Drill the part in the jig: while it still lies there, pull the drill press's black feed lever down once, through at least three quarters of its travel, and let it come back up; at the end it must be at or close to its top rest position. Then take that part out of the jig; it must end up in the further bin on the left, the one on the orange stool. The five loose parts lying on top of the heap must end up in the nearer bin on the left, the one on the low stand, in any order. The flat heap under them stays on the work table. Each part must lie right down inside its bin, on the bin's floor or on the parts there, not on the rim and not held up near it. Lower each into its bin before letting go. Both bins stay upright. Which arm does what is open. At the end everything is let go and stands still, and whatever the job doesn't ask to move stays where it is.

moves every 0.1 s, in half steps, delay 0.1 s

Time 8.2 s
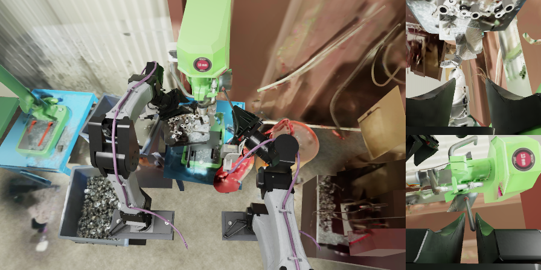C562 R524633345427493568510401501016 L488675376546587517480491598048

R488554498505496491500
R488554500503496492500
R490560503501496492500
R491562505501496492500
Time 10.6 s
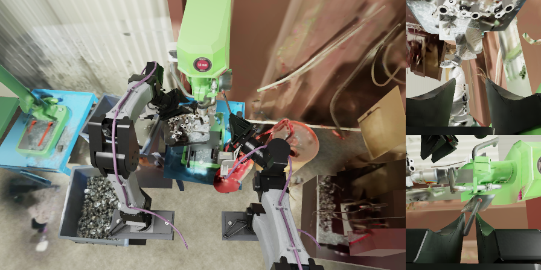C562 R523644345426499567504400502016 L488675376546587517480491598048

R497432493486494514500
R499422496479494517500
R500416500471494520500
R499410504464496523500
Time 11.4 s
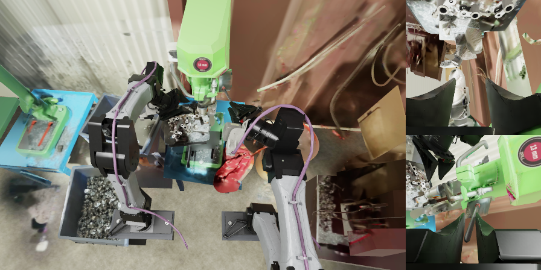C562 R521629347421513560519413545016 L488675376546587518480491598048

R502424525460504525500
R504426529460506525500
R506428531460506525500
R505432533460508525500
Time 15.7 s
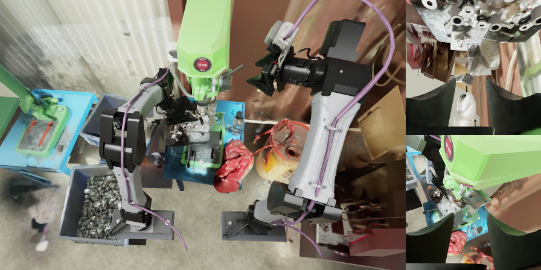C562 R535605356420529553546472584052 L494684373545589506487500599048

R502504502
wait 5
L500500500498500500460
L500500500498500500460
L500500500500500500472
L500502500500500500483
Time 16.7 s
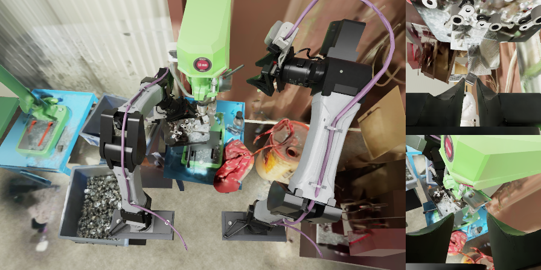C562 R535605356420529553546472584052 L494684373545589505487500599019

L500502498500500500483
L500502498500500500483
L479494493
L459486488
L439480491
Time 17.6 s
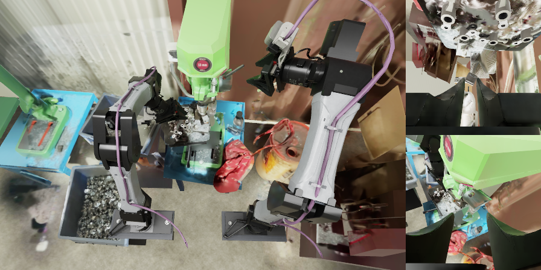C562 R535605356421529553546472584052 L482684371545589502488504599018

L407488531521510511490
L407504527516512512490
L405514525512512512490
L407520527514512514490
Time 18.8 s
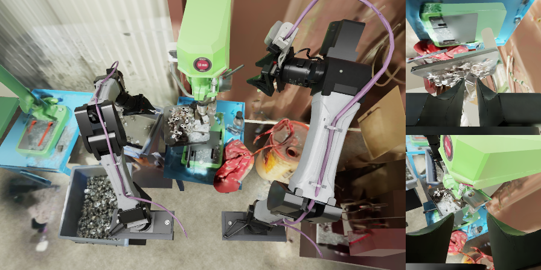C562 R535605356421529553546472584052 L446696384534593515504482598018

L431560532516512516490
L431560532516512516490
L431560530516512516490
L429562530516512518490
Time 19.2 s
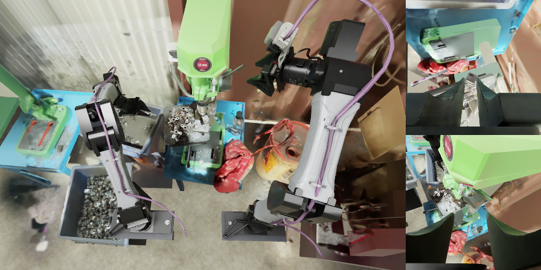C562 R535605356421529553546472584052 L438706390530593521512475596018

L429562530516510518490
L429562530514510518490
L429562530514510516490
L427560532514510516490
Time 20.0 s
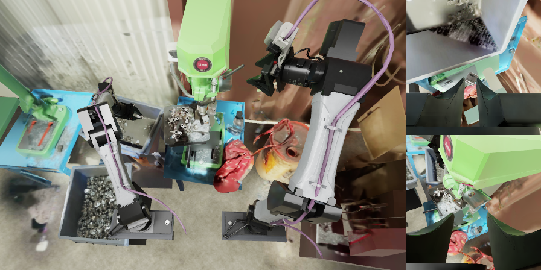C562 R535605356421529553546472584052 L421729400522592532526463589018

L440572522512508514490
L445574518510506514490
L449578515508504511490
L456580512505502509490
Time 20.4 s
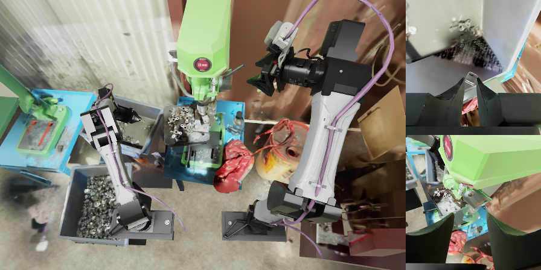C562 R535605356421529553546472584052 L416740403519591536532460586018

L460582510505502509490
L464582509503500507490
L467580505503500507490
L471552504503498505490
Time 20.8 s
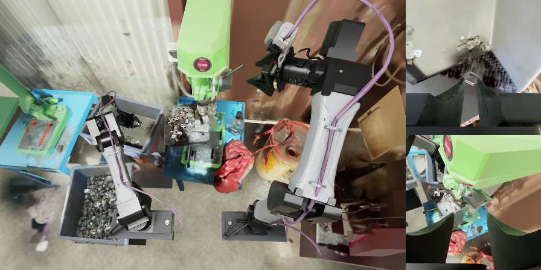C562 R535605356421529553546472584052 L413754404518591537535459584018

L471544502503498505490
L471538508505496505490
L470538510505496505490
L473536502
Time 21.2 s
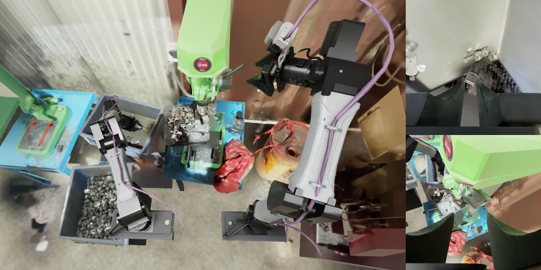C562 R535605356421529553546472584052 L412764405518591537535459584018

L476532501
L476524501
L476520501
L476518499
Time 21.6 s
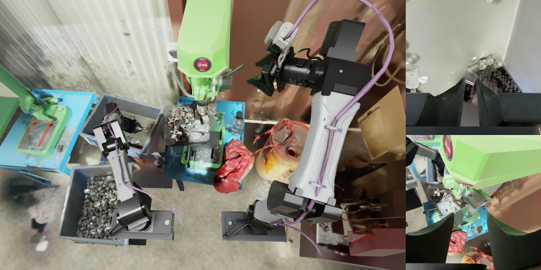C562 R535605356421529553546472584052 L411769405517591538535458584018

L476520499
L478520497
L478520497
L478514497
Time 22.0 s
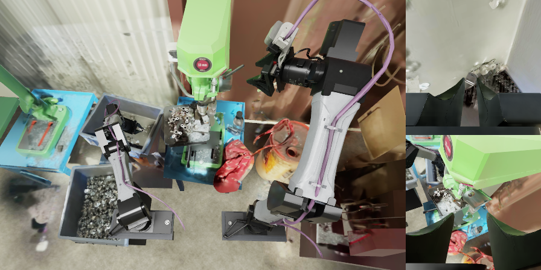C562 R535605356421529553546472584052 L411772406517591538535458584018

L478508497
L478502497
L478500499
L478500499
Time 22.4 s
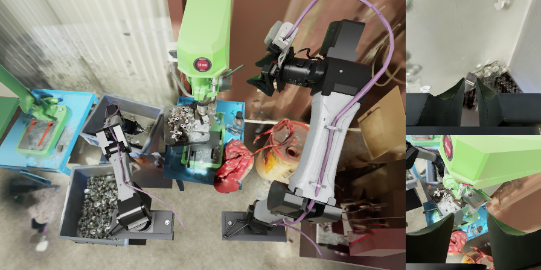C562 R535605356421529553546472584052 L411774405517591538535458584018

L478500499
L482502497
L488504496
L496504497
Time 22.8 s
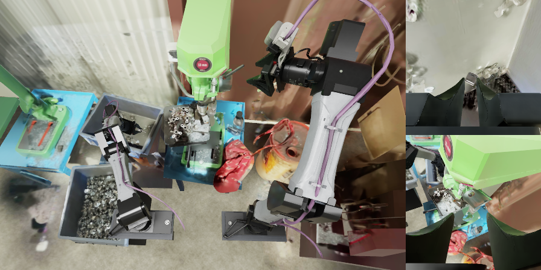C562 R535605356421529553546472584052 L408773405516591539534458584018

hold
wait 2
L502500500500500502516
L502500500500500502516
L504500499498502500514
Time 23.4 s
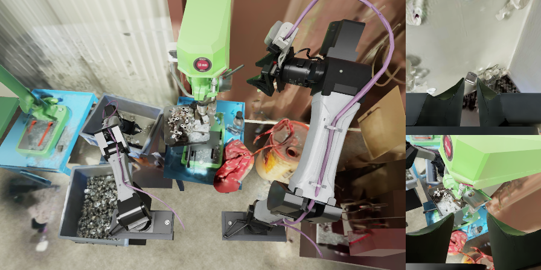C562 R535605356421529553546472584052 L408774406515591539534458584026

L505502495
L504500499
L501498504
L501498504
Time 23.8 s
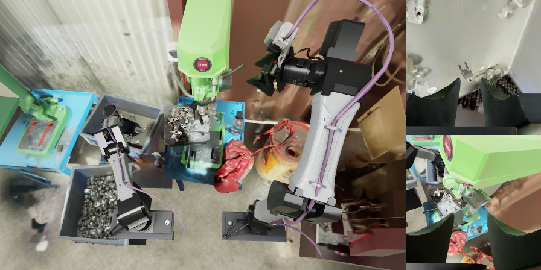C562 R535605356421529553546472584052 L408774405516591538535459584033

L504476501
L506452499
L509410495
L500352516508498503500
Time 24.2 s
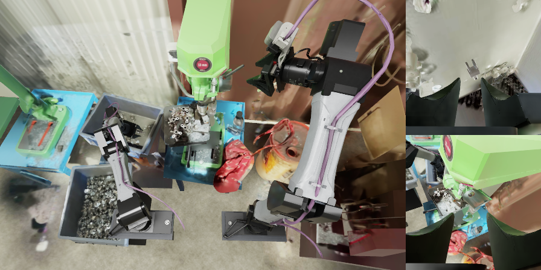C562 R535605356421529553546472584052 L410775401518593534534462586033

L486354538515498506500
L492340541515496506500
L509346520506494503500
L535350493496488497500
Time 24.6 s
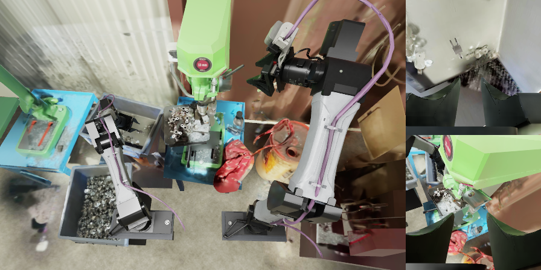C562 R535605356421529553546472584052 L409757403516592537535460585033

L550340491494480497500
L567342485493470495500
L578350479489460492500
L585362470485454492505
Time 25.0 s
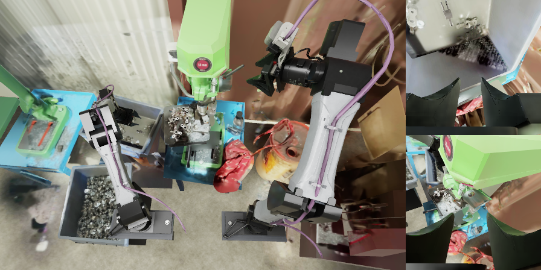C562 R535605356421529553546472584052 L418736399516593533528464589033

L588372464483448489505
L586376462481446489505
L584376462481444489500
L584376464483444491500
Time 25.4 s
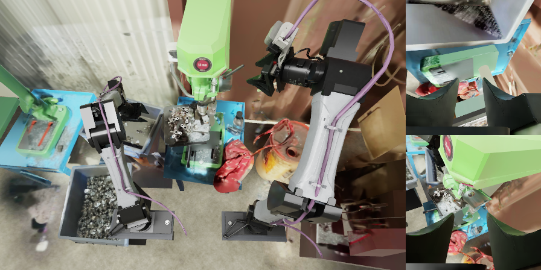C562 R535605356421529553546472584052 L434718393515596524508475596039

L584380462485444492500
L580394467487448494500
L573412468489452494500
L567432471491458495500
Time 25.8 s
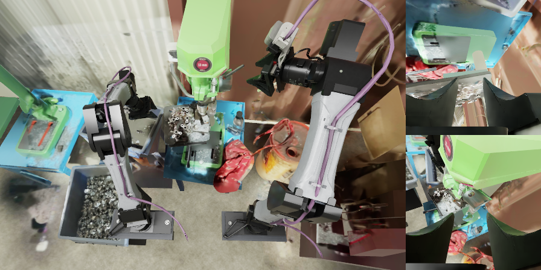C562 R535605356421529553546472584052 L449702388514597518487484598039

L565446469491462495500
L544460478494472497500
L539466479496476497500
L535470479498480498500
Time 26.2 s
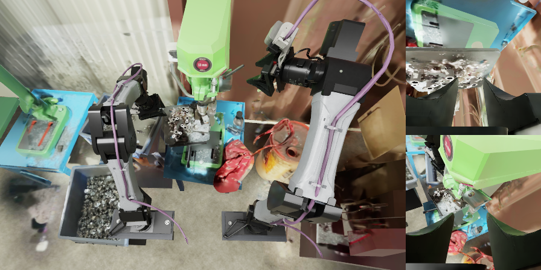C562 R535605356421529553546472584052 L459696386514598515474490596039

L538470475498480500500
L533470479498484500500
L527474482498486500500
L519478483500486500500
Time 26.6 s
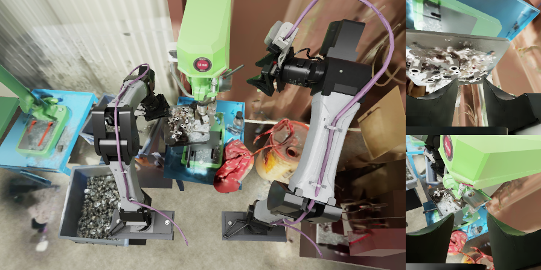C562 R535605356421529553546472584052 L466694384514598513469492595039

L516476484500488500500
L516476484500490500500
L516476484502490498500
L516474486502490498500
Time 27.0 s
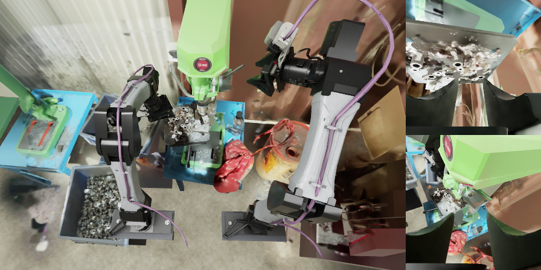C562 R535605356421529553546472584052 L468694383514598512466494594039

L516476484502492500500
L512476486502492500500
L506478487502494500500
L500478488502494500500
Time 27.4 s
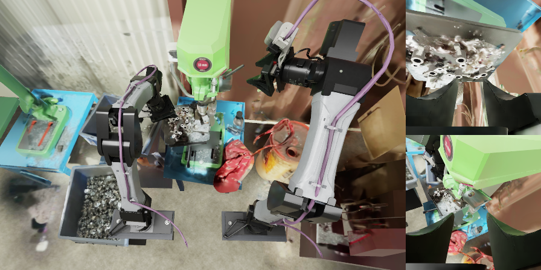C562 R535605356421529553546472584052 L471694382514598512465494593039

L499478490504494501500
L499478490504494501500
L500478488502494500500
L499480492
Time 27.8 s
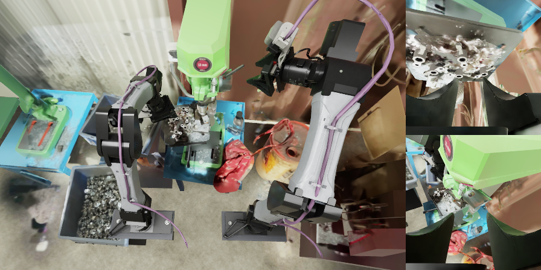C562 R535605356421529553546472584052 L471693382514598512464494593039

L501490496
L501500494
L501504494
hold
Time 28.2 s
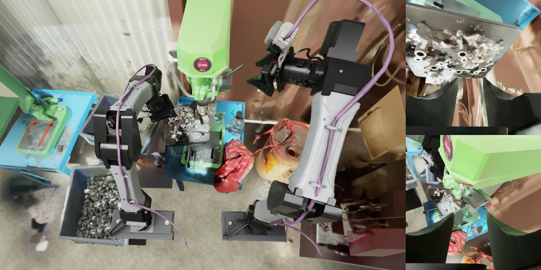C562 R535605356421529553546472584052 L471691381514598513462493592039

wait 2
L498512498498500500500
L499526496494500501500
L499540494490500501500
L499548494488500500500
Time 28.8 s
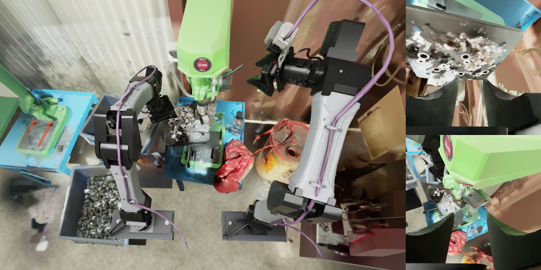C562 R535605356421529553546472584052 L471692381514598512462494592039

L499556492486500500500
L499562490484500502500
L499562490484500502500
L499556492486500500500
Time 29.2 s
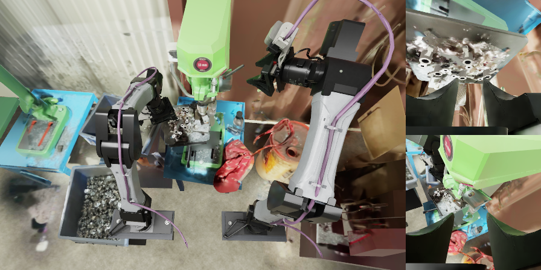C562 R535605356421529553546472584052 L471695380513599509462497593039

L499554494486500500500
L499550494486500500500
L499548494488500500500
L501546496490500501500
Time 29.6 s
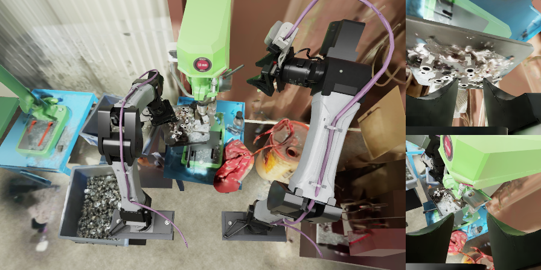C562 R535605356421529553546472584052 L471698379513599506462499593039

L498540498490500501500
L499540496490500501500
L498538498492500501500
L500532500492500501500
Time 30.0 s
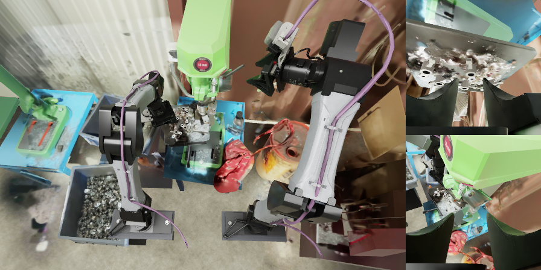C562 R535605356421529553546472584052 L471700379513599504462501593039

L498532498492500501500
L500532500494500499500
L500524502
L500512500
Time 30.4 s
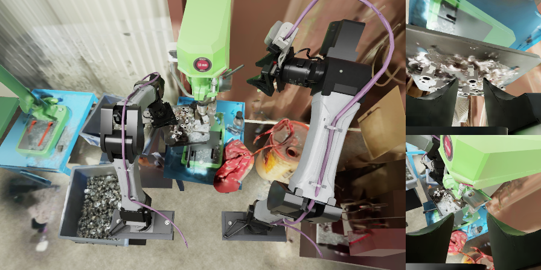C562 R535605356421529553546472584052 L471703378513599501462504593039

L500504502
hold
hold
L500500502500500500494
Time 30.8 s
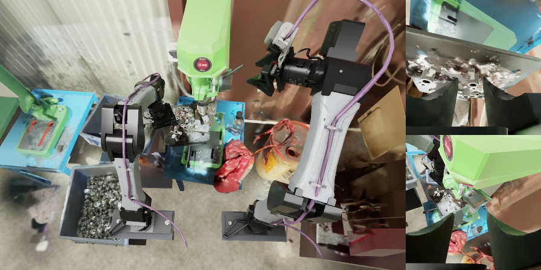C562 R535605356421529553546472584052 L471704378513599501462504592039

L500500500500500500494
L500500502500500500489
L500498502500500500489
L502498500500500500489
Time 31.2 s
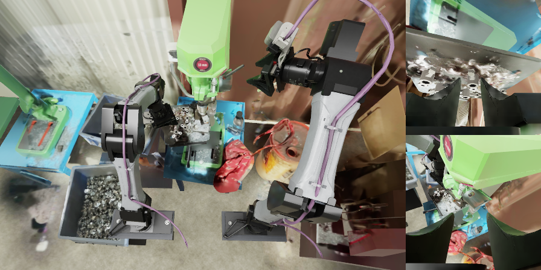C562 R535605356421529553546472584052 L471704378513599501462504592028

L502498502500500500489
L500498502500500500489
L500498502500500500490
L499496504502500500492
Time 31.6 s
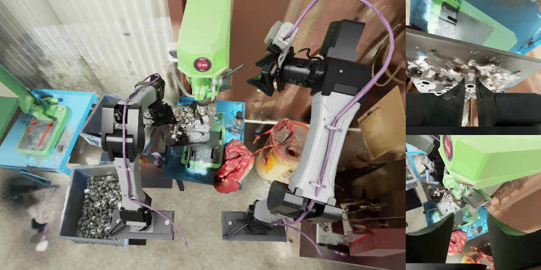C562 R535605356421529553546472584052 L471705378513599500462504592015

L501496504502500500495
L500498502500500500495
L493474507506498499504
L486452514514496498500
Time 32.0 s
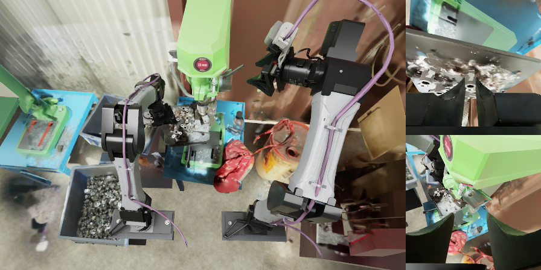C562 R535605356421529553546472584052 L471704378513599500462504592015

L475422517520496499500
L461394519526494500500
L442384508524498503500
L430394494517502507500
L427420477511508510500
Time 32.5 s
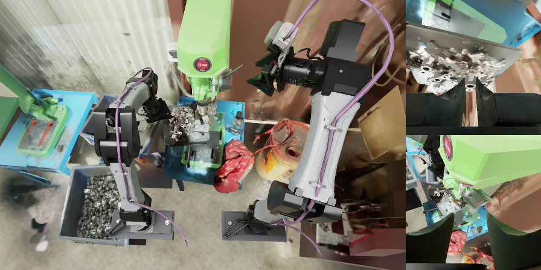C562 R535605356421529553546472584052 L465694379513599507459499591015

L424440465508510511500
L428458453506514515500
L432472440504514515500
L434494426498516516500
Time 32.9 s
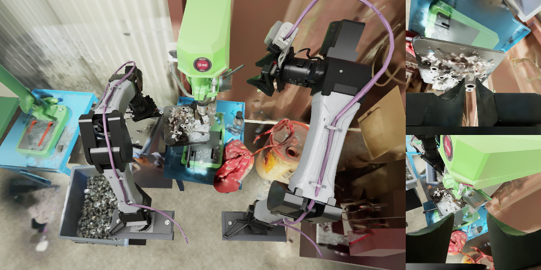C562 R535605356421529553546472584052 L454688375509599509461495592015

L435508422494516515500
L436518426496514516500
L440524429496514516500
L443530433498514516500
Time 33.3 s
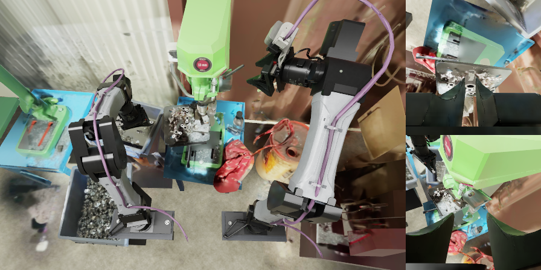C562 R535605356421529553546472584052 L445690366504600504465498594015

L445534435498514516500
L445538433498514514500
L445538433496512514500
L445538433496512514500
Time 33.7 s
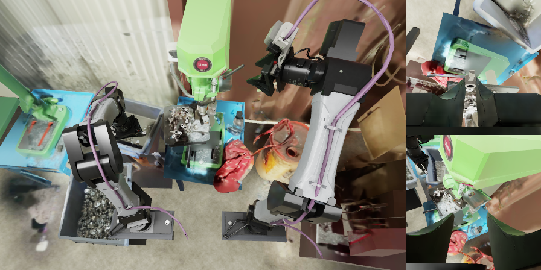C562 R535605356421529553546472584052 L436699356499600502469498595015

L447538436496514516500
L447538434496514516500
L447538434496514516500
L447538432494514513500
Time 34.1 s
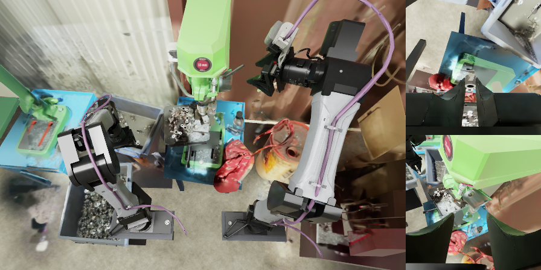C562 R535605356421529553546472584052 L428708348494600500472498596015

L449538432494514513500
L449540432494514513500
L452544430492514515500
L452546428490514513500
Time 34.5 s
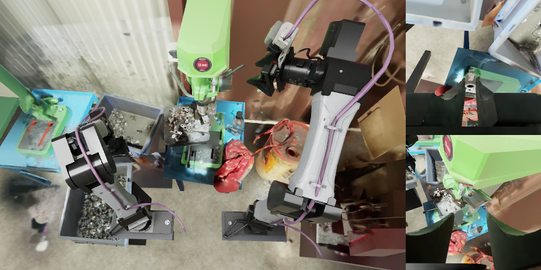C562 R535605356421529553546472584052 L419715341488599500476497597015

L452548426488514512500
L455554423486512512500
L459558421484514510500
L461560420484514510500
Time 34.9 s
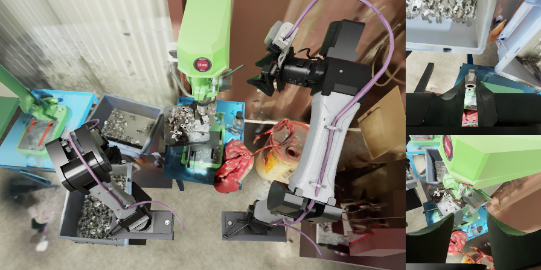C562 R535605356421529553546472584052 L410722334482598500479496598015

L461560422485514508500
L467564422483514508500
L470568425483512506500
L478572430485512506500
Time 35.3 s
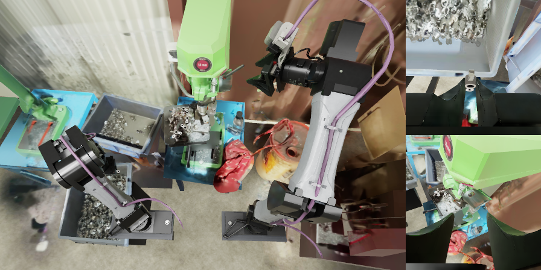C562 R535605356421529553546472584052 L402732326476597498482498598015

L481574435485510504500
L491578440486510502500
L494580445486508500500
L501582450488508498500
